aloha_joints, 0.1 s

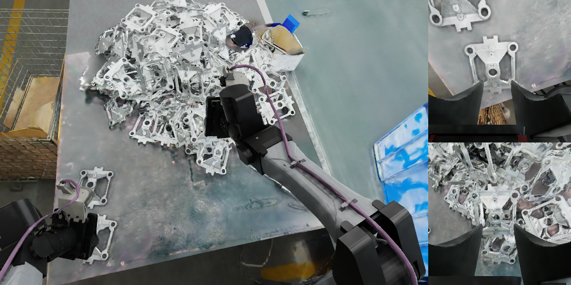R joints 15 101 74 -8 4 22, 479 -100 152, 81 15 -57, -1 -96 -27, 52. L joints 18 83 52 -40 18 40, 277 287 65, 39 -20 -90, -42 -91 2, 46. Camera 124 -4 763, 43 -11 -90, -25 -97 0
[0.312, 1.442, 0.905, -0.702, 0.321, 0.696, 0.53, 0.257, 1.760, 1.290, -0.140, 0.068, 0.379, 0.59]

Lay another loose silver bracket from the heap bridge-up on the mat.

[0.327, 1.394, 0.994, -0.815, 0.335, 0.678, 0.53, 0.255, 1.758, 1.304, -0.150, 0.052, 0.372, 0.60]
